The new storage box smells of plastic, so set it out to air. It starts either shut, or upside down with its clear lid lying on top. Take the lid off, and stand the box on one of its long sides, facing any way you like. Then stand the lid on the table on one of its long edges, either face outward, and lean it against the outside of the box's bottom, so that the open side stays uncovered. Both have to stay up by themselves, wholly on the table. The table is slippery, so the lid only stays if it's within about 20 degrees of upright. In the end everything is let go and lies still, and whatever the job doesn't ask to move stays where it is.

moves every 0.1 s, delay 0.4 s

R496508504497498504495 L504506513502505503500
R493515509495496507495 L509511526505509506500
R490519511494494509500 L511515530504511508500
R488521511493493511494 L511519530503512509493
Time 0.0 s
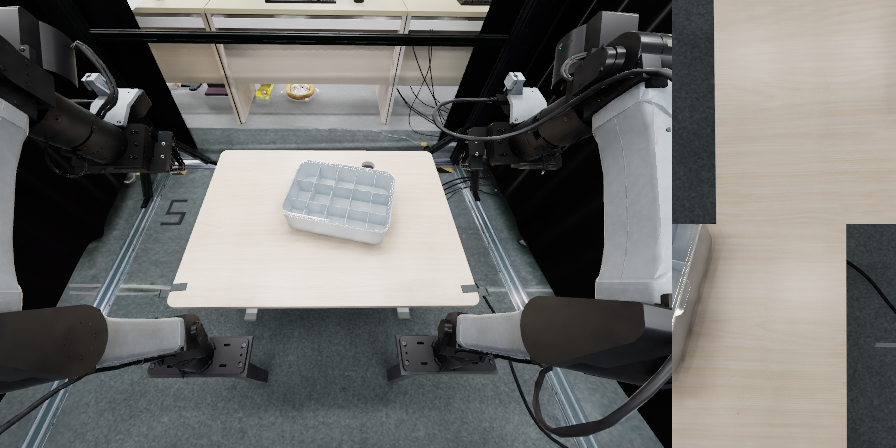C555 R575580342499586551600500503098 L420584338502588548600496502098

R487519511494493512495 L510519533504513511493
R488516510495493512500 L510518530503512510500
R487517510495494513494 L514520528503513511500
R486517510495493514494 L518520529505514511500
R486516509496494514500 L518519525505513511500
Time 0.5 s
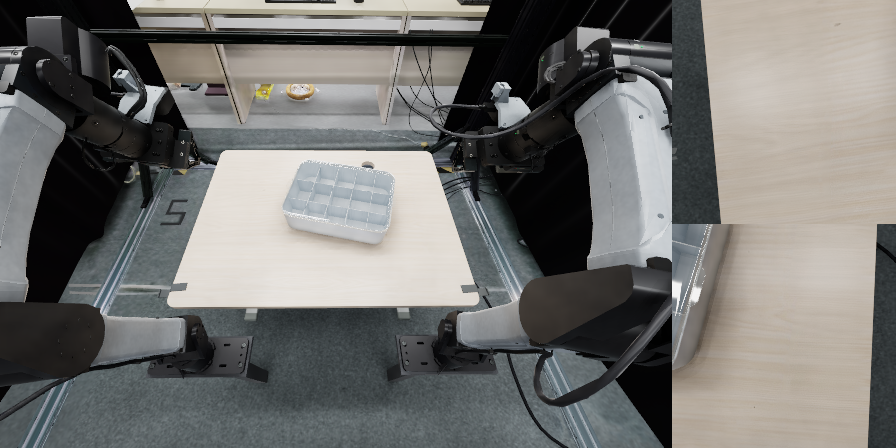C555 R573587345490590543600508506091 L424588349503583555600503490093

R486516509496494514495 L519521524504512511492
R486516509496494515495 L521521525505513511492
R487514509497495514500 L520521524504512511500
R487514509497495515494 L522523520504512511500
R487513510497495516494 L526523519506512511500
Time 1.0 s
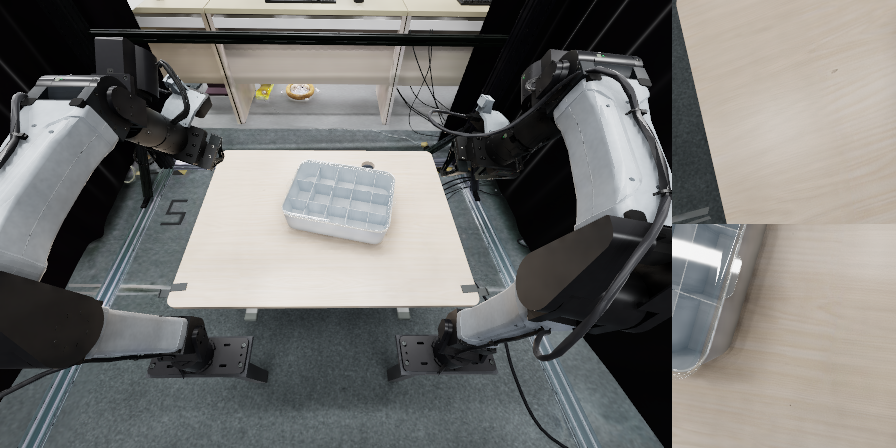C555 R570595349475591534597523511083 L431594363504578563595516474090

R488512510498496515500 L526521515506511511500
R488513509497496516494 L527522514505511511492
R488512509498497517494 L528523516506512511492
R489510509498497516500 L526522515506511511500
R489510509498498516494 L529525509506511511500
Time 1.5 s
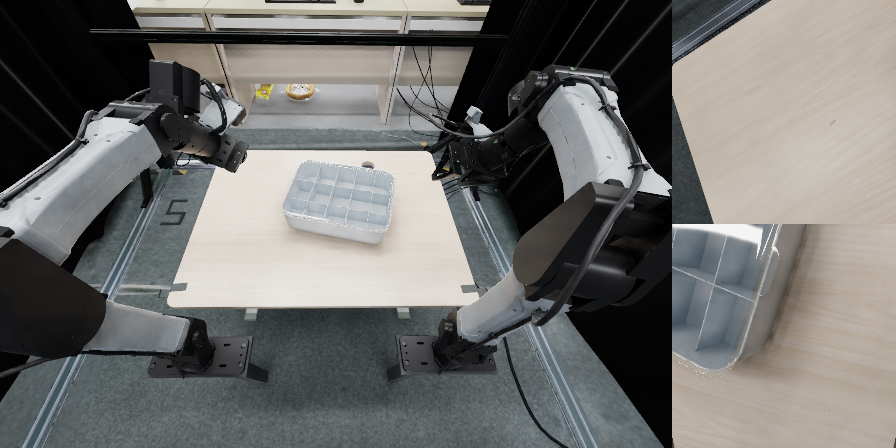C555 R566602352459588525591538513075 L442601373506571570587530462084

R488510509499498517494 L532524505507511512500
R489509508499498516500 L531522502506511511500
R490509509499499517494 L531524501506511511491
R491509510499500518494 L532524502508511511491
R492508509499500517500 L530523500507510511500
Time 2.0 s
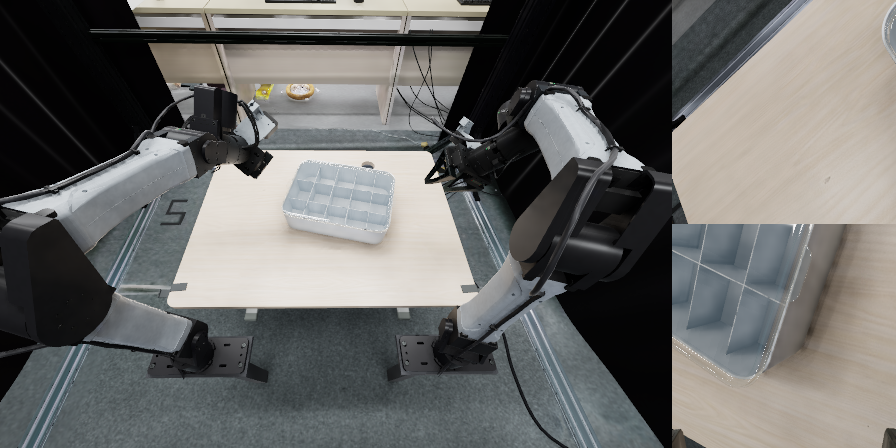C555 R564609355445581518583554512066 L455607380511562577577544453077

R492508510500501517495 L531524494507510511495
R491507510500501517495 L532523491509510510495
R492506510500501517500 L531521489508509510500
R494507511500502517494 L530524485508509511495
R495507511500503518494 L530522483510509510495
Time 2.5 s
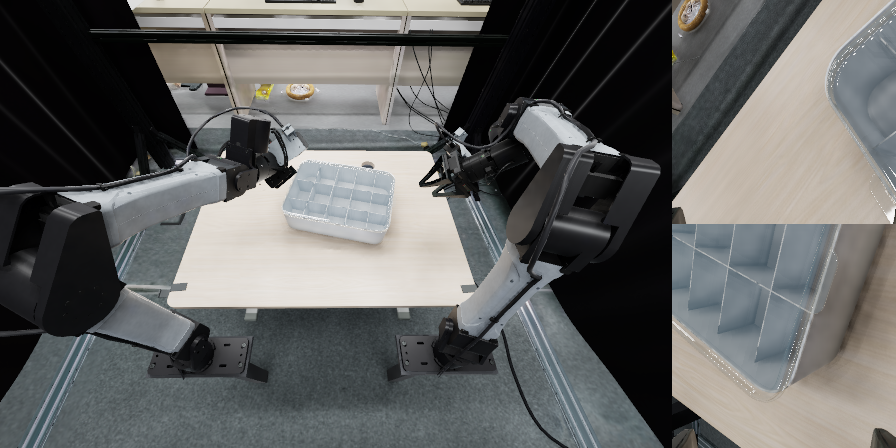C555 R561615357431571513573568508058 L470614381518553583564558449067

R495506511501503517500 L527521483509508510500
R496506511501504517494 L526522479508508510495
R496506511501505517494 L526520476510508510495
R497505511501505516500 L525519475510508510500
R498508512501506516494 L521519471510508510494
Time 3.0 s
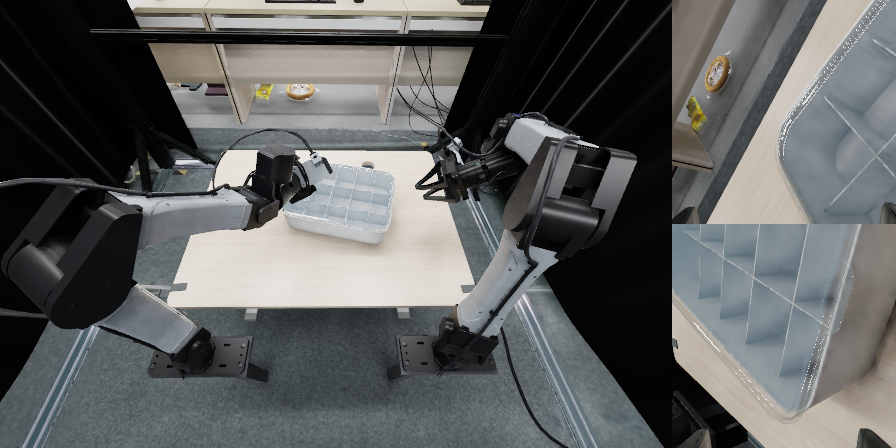C555 R560620360420559512560580503050 L485620376527541587551571451059

R498510513502506517494 L518517467511508509494
R499511513501507516500 L516515467510507509500
R499514513502507515500 L514514464510507509494
R499514512502507514500 L511512464510506508494
R499514511501506513500 L509511466510505507500
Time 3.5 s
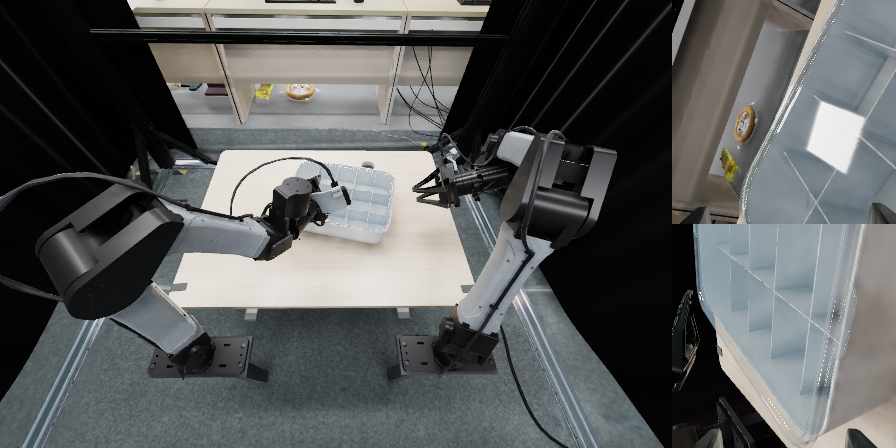C555 R559625362412545513545589497041 L497625366536528589540582458050

R500509509502505510500 L504510478506503507500
R500509508503504507495 L500509482505502506495
R499508507504504505495 L499504483506502504495
R499510506503503505500 L501505481505502504500
R498509504500503505500 L501507483504502504500
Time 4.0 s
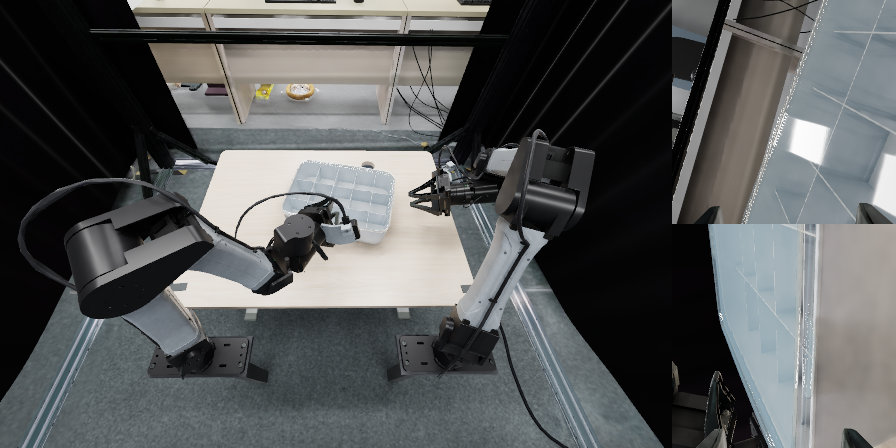C555 R558633364407533518532594492039 L504627351546517587531589467044

R498508505500503505500 L500505486503501503500
R498506504500502504500 L499505489503501503500
R498505504500502504500 L499504490503501503500
R499505504500502504500 L500503490503501502500
R498505504500502504500 L500504490502501502500
